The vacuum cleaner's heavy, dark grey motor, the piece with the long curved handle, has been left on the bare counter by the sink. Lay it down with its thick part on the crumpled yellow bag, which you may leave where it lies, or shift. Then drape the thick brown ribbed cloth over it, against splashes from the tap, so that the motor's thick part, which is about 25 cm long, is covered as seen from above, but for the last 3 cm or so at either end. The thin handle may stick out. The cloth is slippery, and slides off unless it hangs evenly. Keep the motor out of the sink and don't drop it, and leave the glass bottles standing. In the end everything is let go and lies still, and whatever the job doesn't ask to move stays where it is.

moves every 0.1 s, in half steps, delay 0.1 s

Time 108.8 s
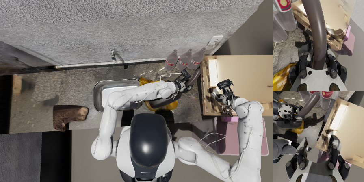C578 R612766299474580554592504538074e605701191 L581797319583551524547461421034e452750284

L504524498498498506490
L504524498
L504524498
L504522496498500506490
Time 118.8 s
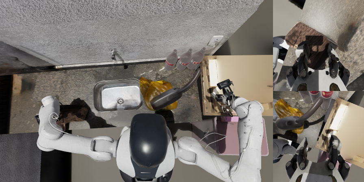C578 R612766299474580554592504538074e605701191 L316821265463590477444499583053e375710233

L496506494498500502493
L498508494
L498508496
L498510496e507502518
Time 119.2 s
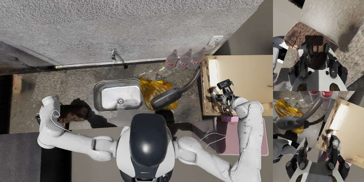C578 R612766299474580554592504538074e605701191 L316822265463590476444499583041e376710236

L500510498e509500521
L498508494496500500500
L498508494
L498508498
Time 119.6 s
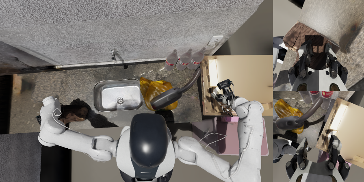C578 R612766299474580554592504538074e605701191 L315824264463590476444499583041e377710239

L500510498
L500510498e507502518
L500508498e509500519
L498504496
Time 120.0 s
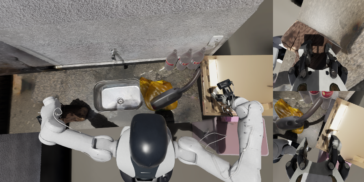C578 R612766299474580554592504538074e605701191 L315826264464590476444500583041e377711240

L498508496
L498508500
L500510500
L500510500
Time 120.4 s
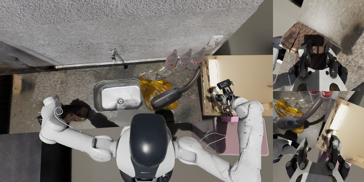C578 R612766299474580554592504538074e605701191 L315827264463590475444500583041e377712241

L500510498e505504518
L500510500e507504520
L500500500
L500500500
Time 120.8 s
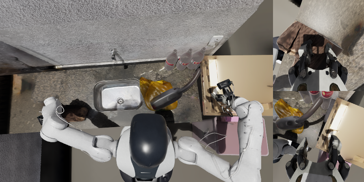C578 R612766299474580554592504538074e605701191 L315828264463590475444500583041e378712243

hold
hold
hold
hold
L502502500500500500460
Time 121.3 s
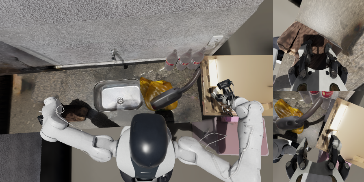C578 R612766299474580554592504538074e605701191 L315828264463590476444500583041e378712244

L502502500500500500460
L500500500500500500473
L500500500500500500492
L500500500500500500493
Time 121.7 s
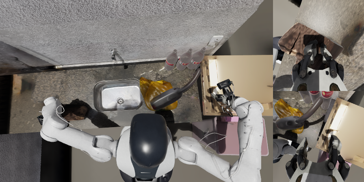C578 R612766299474580554592504538074e605701191 L315828264463590475444500583009e378712244

L500500500500500500493
L504470500
L510440499
L522412499502508500493
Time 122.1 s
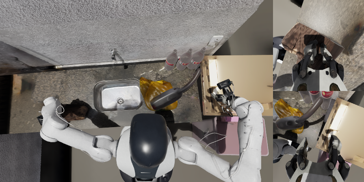C578 R612766299474580554592504538074e605701191 L316825263463590475444500583009e380709243

L536402494502514500493
L547394489502518498493
L553392487500522498493e578410457
L553390487502524498493e585416453
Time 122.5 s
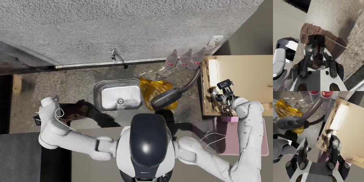C578 R612766299474580554592504538074e605701191 L324806262462590480454501589009e390694236

L553390485502524500493
L553390485502522500493
L555390487502522498493
L532432494504514500493e560470464
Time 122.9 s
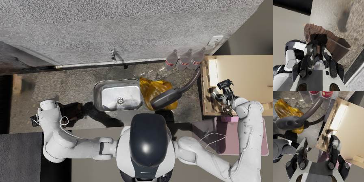C578 R612766299474580554592504538074e605701191 L335785259461591486471502596009e406680226

L508476500e530488496
L500498494
L498498498
L498496500
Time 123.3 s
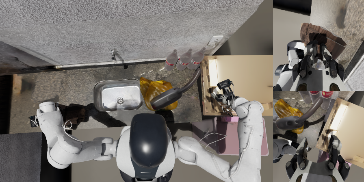C578 R612766299474580554592504538074e605701191 L338779259461591490474500597009e412677222

L498496500
hold
hold
hold
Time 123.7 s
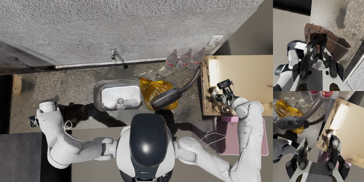C578 R612766299474580554592504538074e605701191 L338779259461591489474500597009e412677222

hold
hold
hold
hold
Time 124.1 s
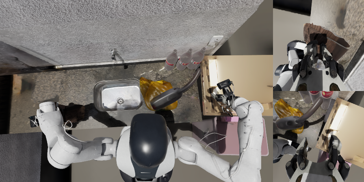C578 R612766299474580554592504538074e605701191 L338779259461591489474500597009e412677222

hold
hold
hold
hold
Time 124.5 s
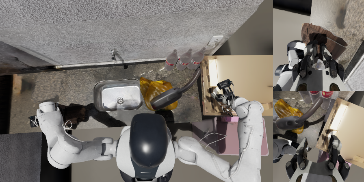C578 R612766299474580554592504538074e605701191 L338779259461591489474500597009e412677222

hold
hold
hold
hold
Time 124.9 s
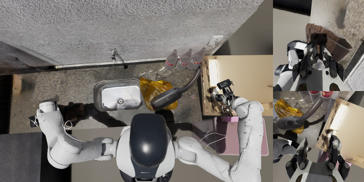C578 R612766299474580554592504538074e605701191 L338779259461591489474500597009e412677222

hold
hold
hold
hold
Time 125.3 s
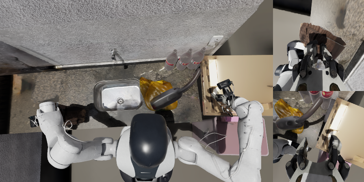C578 R612766299474580554592504538074e605701191 L338779259461591489474500597009e412677222

hold
hold
hold
hold
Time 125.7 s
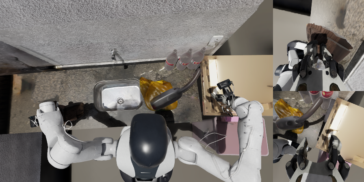C578 R612766299474580554592504538074e605701191 L338779259461591489474500597009e412677222

hold
hold
hold
hold
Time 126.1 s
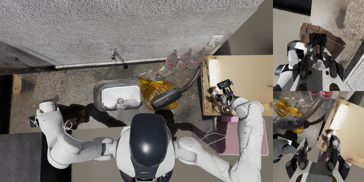C578 R612766299474580554592504538074e605701191 L338779259461591489474500597009e412677222

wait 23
L500502508500504500493e498500502
L506504534504514500493e496502504
L516506571508530498493e492504504
L532508604510546495493e488506507
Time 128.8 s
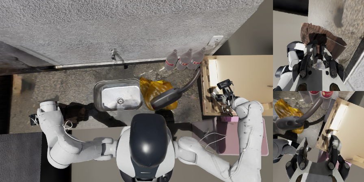C578 R612766299474580554592504538074e605701191 L338779263460591494481498598009e412677222

L552508631514558493493e486506509
L579508650516572491493e485508511
L609504654513582489493e483508511
L641500648511590487493e481510511
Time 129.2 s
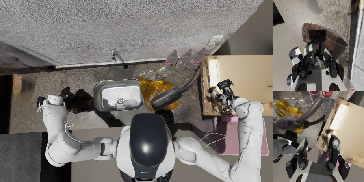C578 R612766299474580554592504538074e605701191 L351781290468593520526489596009e409678223

L664494633509598485493e481510511
L681488606507604486493e479512511
L687484575503606490493e479512511
L681480541500606494493e481512511
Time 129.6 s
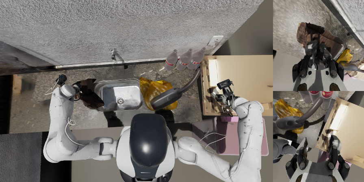C578 R612766299474580554592504538074e605701191 L384779314498593538582480554009e405680225

L667476512498604498493e481512509
L642474490496600502493e480512507
L613474473494594508493e482512507
L580476469497586514493e484510507
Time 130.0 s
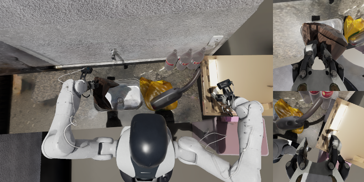C578 R612766299474580554592504538074e605701191 L416775315523594526597481484009e402682227

L556478471499576516493e486510505
L535478474499564516493e486508505
L521480481499550516493e488508505
L511486489501536512493e492506504
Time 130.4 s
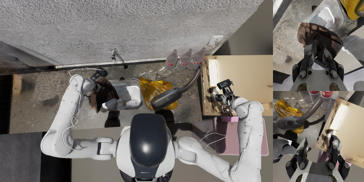C578 R612766299474580554592504538074e605701191 L425771309521597512578491438009e399684228

L506492496500522506493e496504504
L500496498500508502493e498502502
hold
hold
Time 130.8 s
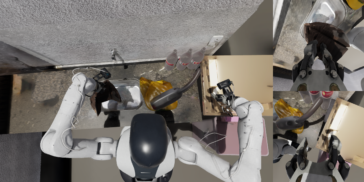C578 R612766299474580554592504538074e605701191 L426769308518598510569495428009e398685228

hold
hold
hold
L506502500498502500493e502500506
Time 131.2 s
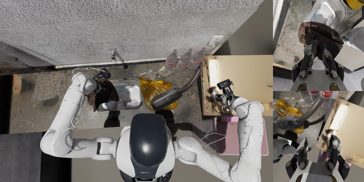C578 R612766299474580554592504538074e605701191 L426769308518598510569495428009e398685228

L520508495496508500493e501502514
L539518490492518500493e500508526
L557528483490526501493e498512538
L573534474486534499493e497518548
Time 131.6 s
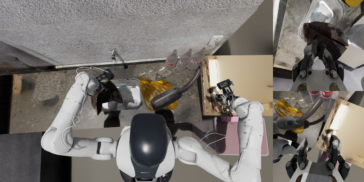C578 R612766299474580554592504538074e605701191 L431771307518598505563493423009e398686232

L584536465484542497493e495524556
L592538459484546495493e494530562
L595536450485550491493e494538564
L597530444485552489493e492544565
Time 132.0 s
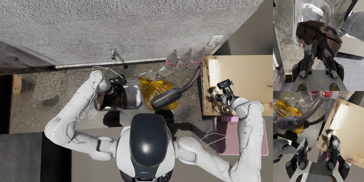C578 R612766299474580554592504538074e605701191 L448778300519598490537483409009e397691242

L595524442485552487493e492550567
L591516443489552485493e492556565
L583508443491552481493e489562559
L577498445495548478493e489564553
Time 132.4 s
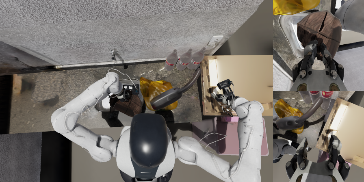C578 R612766299474580554592504538074e605701191 L466781289521594475500474403009e396701255

L567492452497542478493e489566547
L558486459499538476493e488566539
L548484467501534476493e488564533
L541482474503528476493e490560527
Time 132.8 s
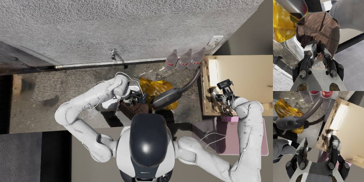C578 R612766299474580554592504538074e605701191 L478779280526591467468476408009e393713263

L533480480505524478493e489556521
L523482487505518482493e491548515
L517484491503514486493e495538510
L512488495501510488493e496530508
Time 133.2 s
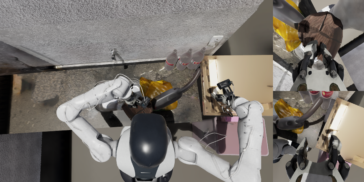C578 R612766299474580554592504538074e605701191 L484775277533588466451485414009e391723267

L508492498502504492493e496518504
L504498498e498508502
hold
hold
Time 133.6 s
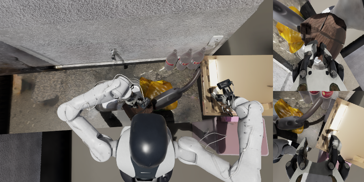C578 R612766299474580554592504538074e605701191 L485774277536587466448488416009e391726267

hold
hold
hold
L510500507e510500507
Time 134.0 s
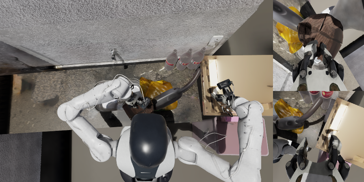C578 R612766299474580554592504538074e605701191 L485774277536587466448488416009e391726268

L538500526504500498493e531498524
L575500548508500496493e563496544
L610502560510500493493e591498557
L636504564512500491493e614502559
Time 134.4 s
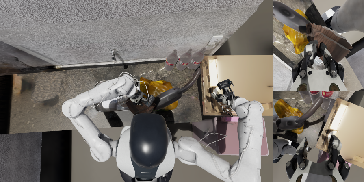C578 R612766299474580554592504538074e605701191 L496775283538587469448493415009e400726273

L652506555512500491493e625506553
L653508541511502489493e627510541
L640508526509502489493e616512527
L611508514506500492493e593512515
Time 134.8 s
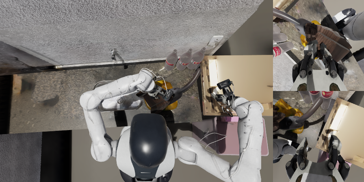C578 R612766299474580554592504538074e605701191 L525776294543587477447504415009e422727283

L572504506504500496493e560508506
L530502502e526502502
L506500504
hold
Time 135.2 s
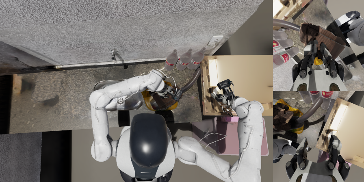C578 R612766299474580554592504538074e605701191 L537777294546586479447508416009e434729284

hold
hold
hold
hold
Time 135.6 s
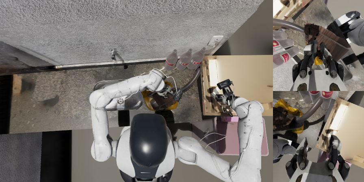C578 R612766299474580554592504538074e605701191 L537777295546586479447508416009e434729284

hold
hold
hold
hold
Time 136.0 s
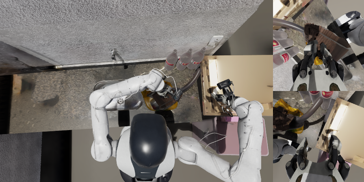C578 R612766299474580554592504538074e605701191 L537777295546586479447508416009e434729284

hold
hold
hold
L502512500
L504524502
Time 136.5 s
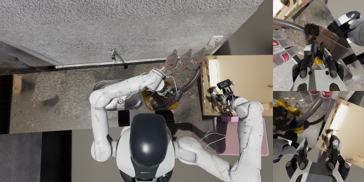C578 R612766299474580554592504538074e605701191 L537777295546586479447508416009e434729284

L504530500
L504532498
L504530498
L504532498
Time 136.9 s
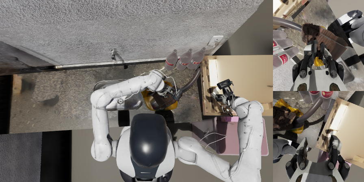C578 R612766299474580554592504538074e605701191 L538782296546586480447508416009e434732285

L504530498
L504526496
L502524496
L500524496
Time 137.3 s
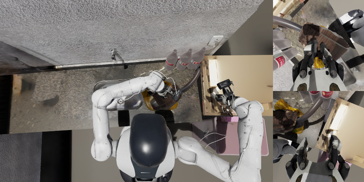C578 R612766299474580554592504538074e605701191 L538788296546586480447508416009e434735285

L500522496
L500520496
L500518496
L498516494
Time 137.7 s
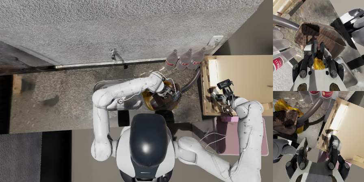C578 R612766299474580554592504538074e605701191 L538791296546586479447508416009e434738286

L498514496
L500514496
L500514496
L500512496
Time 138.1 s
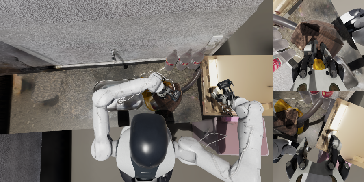C578 R612766299474580554592504538074e605701191 L538794296546586479447508416009e434739286

L500510498
L498512498
L498512498
L498512496
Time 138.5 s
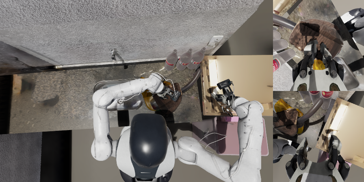C578 R612766299474580554592504538074e605701191 L538796296546586479447508416009e434740286

L500512496
L500512496
L500512496
L498512496
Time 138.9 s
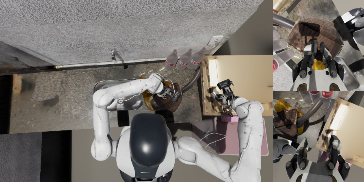C578 R612766299474580554592504538074e605701191 L538797296546586479447508416009e433741286

L498512496
L500508498
L500504498
hold
